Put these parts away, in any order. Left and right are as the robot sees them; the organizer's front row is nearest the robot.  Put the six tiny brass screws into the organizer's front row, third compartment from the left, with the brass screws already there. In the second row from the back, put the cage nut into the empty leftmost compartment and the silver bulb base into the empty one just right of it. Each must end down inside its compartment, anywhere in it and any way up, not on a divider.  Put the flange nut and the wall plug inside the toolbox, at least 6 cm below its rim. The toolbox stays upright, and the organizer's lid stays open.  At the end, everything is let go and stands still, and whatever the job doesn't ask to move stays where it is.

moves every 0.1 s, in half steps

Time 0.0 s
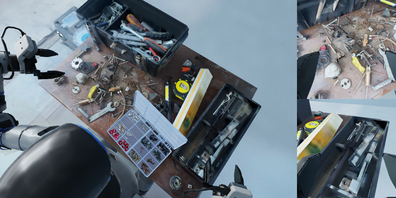C571 R558636245524527593596506474082e511643194 L425618322573559535546495411082e394609267

L503508498500504507460
L508514497500506514460
L517524503500514524460
L523528508499520530476
L529534514498528533488e509458528
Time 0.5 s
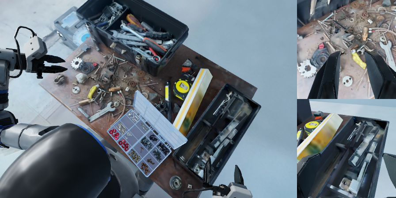C571 R558636245524527593596506474082e511643194 L429622323567569528538500408028e395606269

L529538514497532534500e513456532
L532540512497538527500
L530540511499538523500
L520552501498538521500
L514558492496540522500
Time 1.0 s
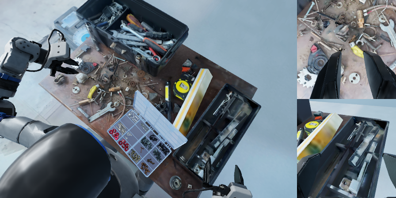C571 R558636245524527593596506474082e511643194 L435632323556582508511502401027e398600276

L506564481495542518500
L502568474496544515500
L494568463496546512500
L492568454497546509500
L484560443497544507500e497492492
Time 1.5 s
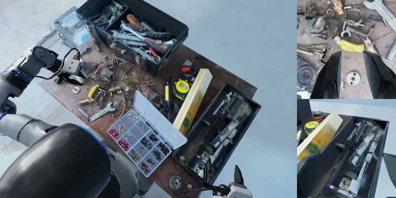C571 R558636245524527593596506474082e511643194 L434647316546588488478498402027e399600278

L481554435497544502500e492492486
L486534449499534498500
L490524451504530495500
L483524444500526497500
L482522442499526498500
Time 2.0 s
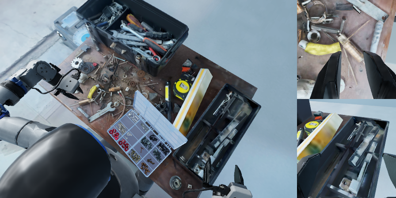C571 R558636245524527593596506474082e511643194 L430654303542588477456497410027e397599274

L484518453499524498500
L488518462500520497500
L493518469500516497500
L496516473500512497500
L497514478500510500500
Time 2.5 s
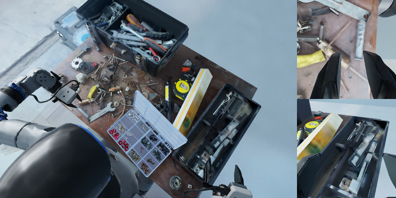C571 R558636245524527593596506474082e511643194 L428658297540587472446498416027e396600271

L497512482500508500500e502492499
L497510485500506500500e501492502
L498508487500506497500
L500506490502506496500
L496508488
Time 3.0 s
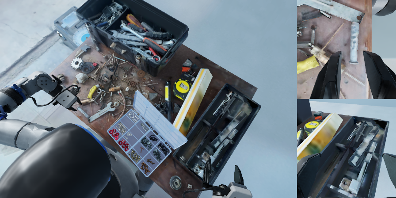C571 R558636245524527593596506474082e511643194 L427660294539587470441499419027e396599271

L498506490500504500500
L498504494
L499502496
hold
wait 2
L500504497
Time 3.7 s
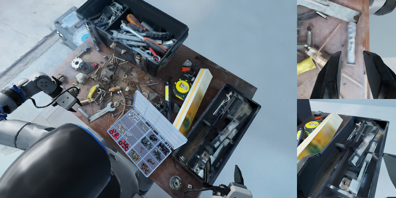C571 R558636245524527593596506474082e511643194 L427661293538587470440499420027e396600270

L502508496
L504510495
L504510495
L504510495
L504510495
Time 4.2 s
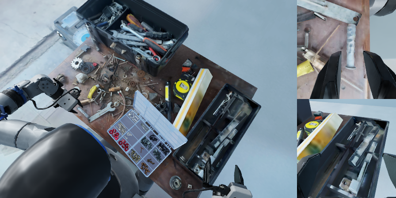C571 R558636245524527593596506474082e511643194 L428662292538587470440499420027e396600270

L504512495
L504510495
L504510495
L504510495
L504512495
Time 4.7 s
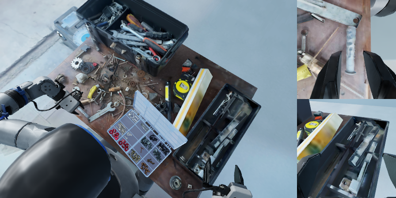C571 R558636245524527593596506474082e511643194 L428664291538587470440499420027e396600271

L504510495
L502512496
L502512499
L500512500
L497512500
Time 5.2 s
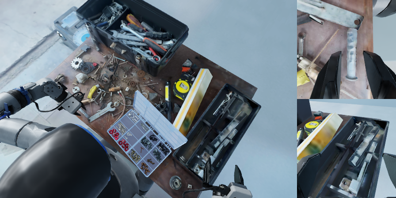C571 R558636245524527593596506474082e511643194 L429667290539587470440499420027e396601272

L497512500
L499512498
L499510498
L499508498
L499506498
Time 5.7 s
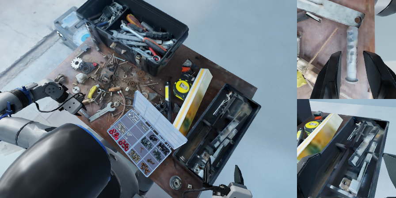C571 R558636245524527593596506474082e511643194 L429668290539587470440499420027e397601273

L499504498
L499504498
L499504498
L497506500
L500504500
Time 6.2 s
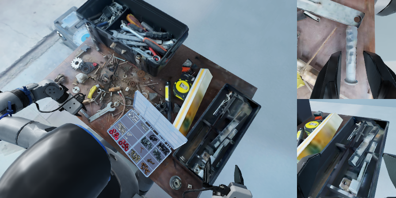C571 R558636245524527593596506474082e511643194 L429669290538587470440499420027e397601273

L500504500
L500506500
L500500500
L500500500
L498498501
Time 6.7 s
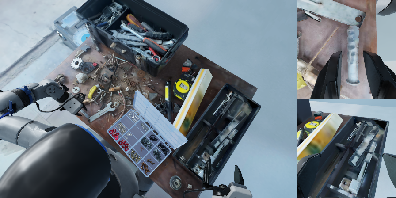C571 R558636245524527593596506474082e511643194 L429669291538587470439499421026e397601274

hold
L500498503502500499474
L501498502502500499474
L501498502502500499487
L500500500500500500487
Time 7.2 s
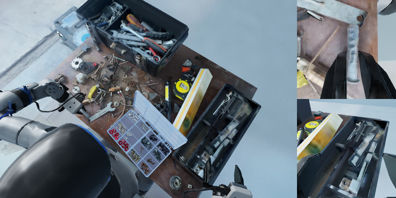C571 R558636245524527593596506474082e511643194 L429669291539587470439500421014e397601273

L500500500500500500487
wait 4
L501486502500494493490
L501470504501490487490
L512456514504486475490
L523452526505484469490
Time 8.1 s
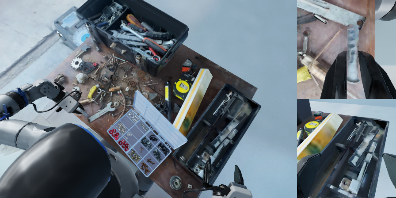C571 R558636245524527593596506474082e511643194 L430665291547584473444505417014e396602271

L534454535505480462490
L541456542503478459490
L548462547502476457490
L550466548499476457490
L555468552497476458490
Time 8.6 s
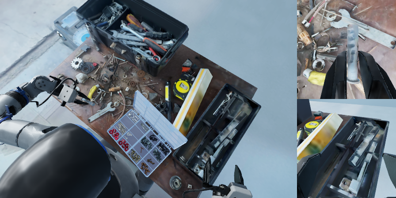C571 R558636245524527593596506474082e511643194 L439656301573567484462521410014e396605271

L559468554496476456490
L540480536495482472490
L538480534494484475490
L546476541493484473490
L543474541494484475490
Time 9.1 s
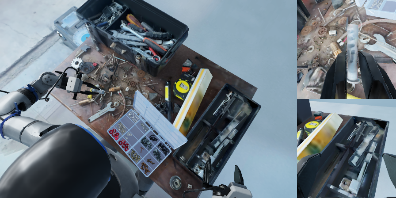C571 R558636245524527593596506474082e511643194 L450651310588547494479527406014e398610276

L542474539491484477490
L546468541491484477490
L552462547492484474490
L561450553486482473490
L574434561482480471490
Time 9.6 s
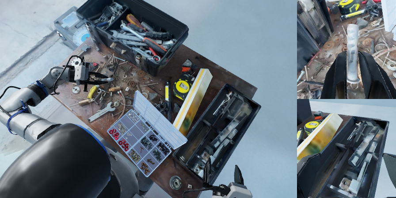C571 R558636245524527593596506474082e511643194 L461642321596529503496523403014e401614281

L581422568478478472490
L580418566474478474490e530508540
L577418566470476482490
L577416566466476487490
L570428561463472499490
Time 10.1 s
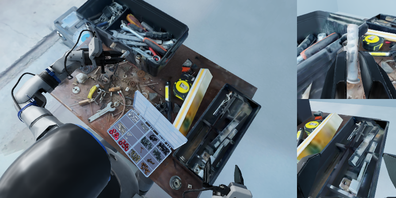C571 R558636245524527593596506474082e511643194 L480623336598513516516505401014e409615290

L563438559461470507490
L546462548462468519490
L535476544466468524490
L522498536467470530490
L517502532470470531490
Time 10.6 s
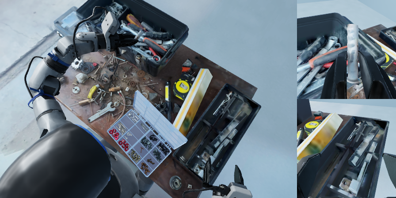C571 R558636245524527593596506474082e511643194 L491614346590530532538486408014e421609300

L509508528474470533490
L507510524475470534490
L505514521478470535490
L502516520479470536490
L499520520481472535490
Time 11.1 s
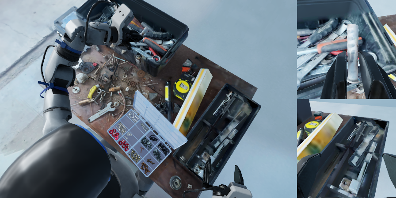C571 R558636245524527593596506474082e511643194 L494617351571557542560483422014e434604305

L499520520484472536490
L498522521488470535490
L495518521492472530490
L494512519496478525490
L493502515500486514490
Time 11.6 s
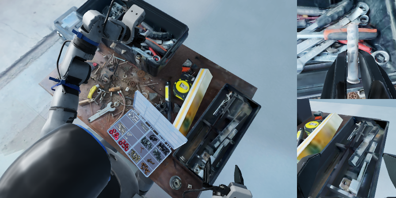C571 R558636245524527593596506474082e511643194 L495623353550574544574489434014e447598305

L496498512502490510490
L500492510506492508490
L502492510506490508490
L502490510506490508490
L505488511506492508490
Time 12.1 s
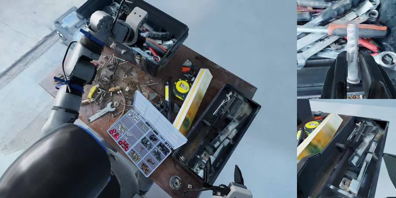C571 R558636245524527593596506474082e511643194 L495626354540579546580495440014e452597304

L505486511507492507490
L502486510508494504490
L503480508507498500490
L502478506506500498490
L503478505506500498490
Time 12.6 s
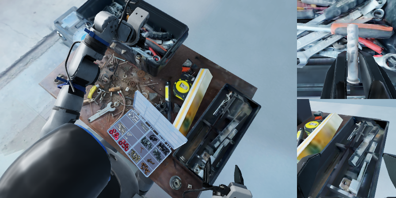C571 R558636245524527593596506474082e511643194 L495628355536580547582497443014e454596304

L505476504509500499490
L505474504509502499490
L507480503505502497490
L503488500
L497496502
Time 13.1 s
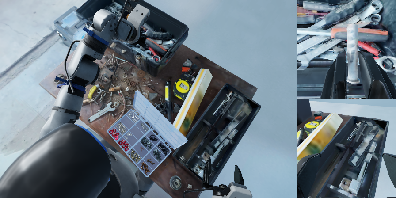C571 R558636245524527593596506474082e511643194 L495625356537579549582498442014e454595304

hold
hold
hold
L503516500497502502490
L504532502493502505490
L503546505494502509490
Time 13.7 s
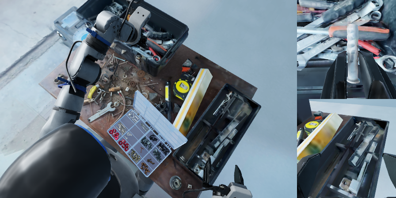C571 R558636245524527593596506474082e511643194 L496628355537580547581497441014e456595303

L502546506494502509490
L502534506496502508490
L496530508497498507490
L492524510
L494522509
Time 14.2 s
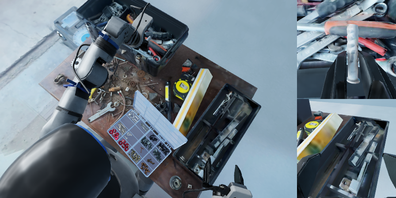C571 R558636245524527593596506474082e511643194 L497634356535583544581498441014e461596302

L498522504
L500514503
L504510502
L501510504
L500512503
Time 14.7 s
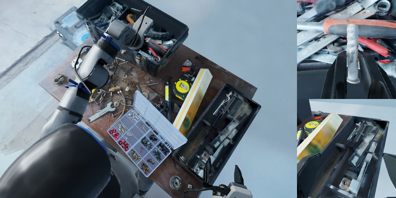C571 R558636245524527593596506474082e511643194 L497637357535583544581498441014e461597302

L498514504
L500514503
L500508503
L498506501
L498504501
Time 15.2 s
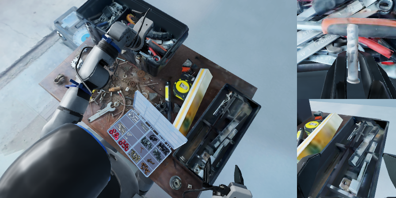C571 R558636245524527593596506474082e511643194 L498639357534583544581498441014e461598302

hold
L497502502
hold
hold
L500498500500502500514
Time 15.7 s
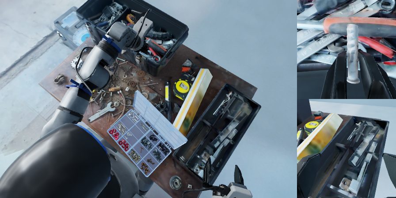C571 R558636245524527593596506474082e511643194 L497639357534583544581499441015e461598302

L500500500500502500511
L500500500500500500509
hold
hold
hold
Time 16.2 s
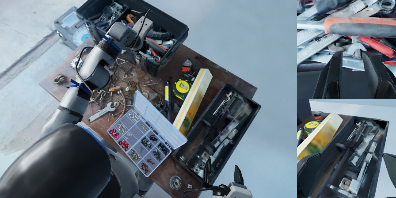C571 R558636245524527593596506474082e511643194 L497639357534583545581499441024e461598302

hold
hold
hold
hold
L497478500503500500521
L492456499504500502521
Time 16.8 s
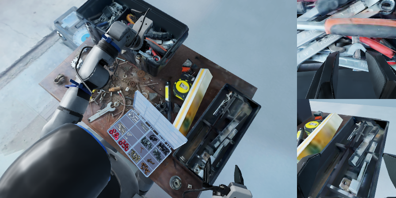C571 R558636245524527593596506474082e511643194 L497637357534583545581500441037e460597302

L482430505510500500512
L470418516512500496500
L443418530514502492500
L428422536516504489500
L409456527511502495500
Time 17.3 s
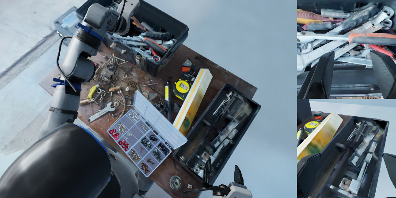C571 R558636245524527593596506474082e511643194 L488621362539576552581499441044e453591303

L418484508503506498500
L428504494497508500500
L431518485491506501500
L431528475486504505500
L432536469485502506500
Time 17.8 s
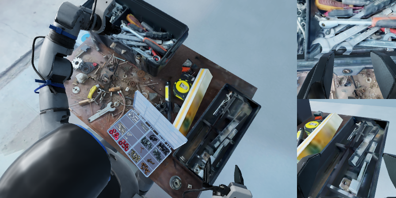C571 R558636245524527593596506474082e511643194 L468620362539577551580499440044e435593304

L458526478489502505500
L461528476488502504500
L453532472486502505500
L434542465481500508500
L458530475487500506500
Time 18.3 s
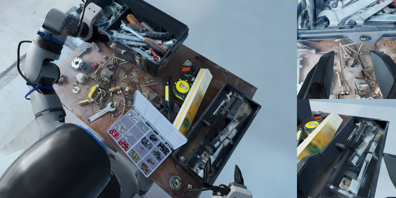C571 R558636245524527593596506474082e511643194 L456626357535583544580498440044e426595301

L460532474487500506500
L451538468484498509500
L435544460481496508500
L461532471486498505500
L459532470486498505500
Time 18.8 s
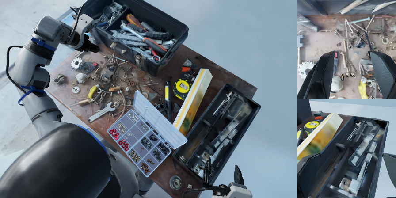C571 R558636245524527593596506474082e511643194 L446633350530589535581496442044e419596298

L457536466484498509500
L439546457481496511500
L462530470487498506500
L461530469487496506500
L458534464484496509500
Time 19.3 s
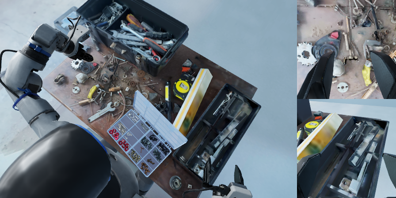C571 R558636245524527593596506474082e511643194 L437641343523594525582495443044e415596295

L441544454482494513500
L461528469489496508500
L464528466487494506500
L458534461485492510500
L443544447481490515500
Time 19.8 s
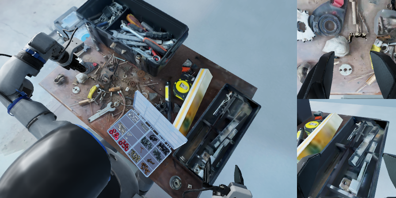C571 R558636245524527593596506474082e511643194 L428649334514598515584496446044e411596291

L463528465487494509500
L466530462487492509500
L463534460486490512500
L458540454483490514500
L465532464486490512500
